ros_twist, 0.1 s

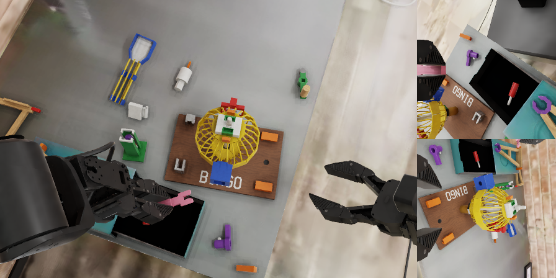R 352 -181 180, 44 69 -57, 84 -54 0, 61. L 306 124 231, 3 -48 -88, 96 25 -10, 13. Camera 154 42 1013, 33 0 -94, -1 -100 0

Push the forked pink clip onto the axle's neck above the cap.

right_twist: {linear: {x: 0.000, y: 0.000, z: 0.000}, angular: {x: 0.00, y: 0.00, z: 0.00}}
right_gripper: {position: 0.061}
left_twist: {linear: {x: 0.280, y: -0.055, z: 0.017}, angular: {x: 0.29, y: -0.15, z: -0.32}}
left_gripper: {position: 0.000}
